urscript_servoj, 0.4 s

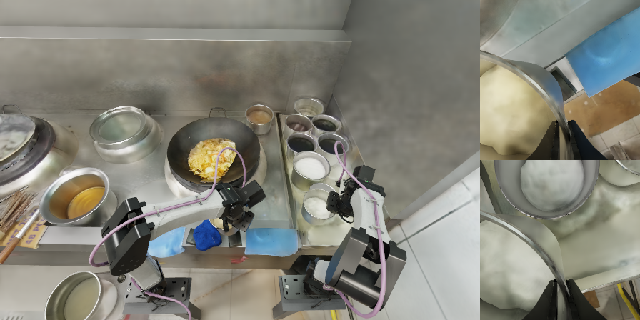R joints -29 74 52 -52 -6 -8, 236 -373 189, 28 -4 -96, -35 -93 -6, 6. L joints -58 95 70 -53 -7 -25, 198 -17 184, 21 -11 -97, -53 -85 -2, 5. Camera -128 -9 917, 64 -2 -77, -2 -100 1
servoj([-0.5138, 1.2831, 0.9032, -0.9157, -0.1026, -0.1321]) # right
rq_move(239) # right
servoj([-1.0105, 1.6504, 1.2228, -0.9304, -0.1209, -0.4372]) # left
rq_move(240) # left

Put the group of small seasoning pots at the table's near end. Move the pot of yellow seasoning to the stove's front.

servoj([-0.6447, 1.3140, 0.8830, -0.9415, -0.1517, -0.2866]) # right
rq_move(255) # right
servoj([-1.0335, 1.8627, 1.4637, -1.0008, -0.1829, -0.4930]) # left
rq_move(255) # left
